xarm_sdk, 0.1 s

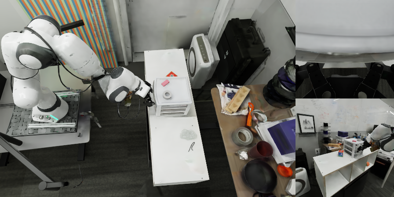R 620 2 376, 53 0 -85, 0 -100 0, 76. Camera 559 -516 1403, 2 45 -89, 100 -6 -1
arm.set_servo_cartesian([620.0, 1.9, 376.2, 180.0, -31.8, -0.2])
arm.set_gripper_position(761)

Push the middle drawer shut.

arm.set_servo_cartesian([601.2, 3.5, 379.0, 179.4, -30.8, -0.1])
arm.set_gripper_position(756)
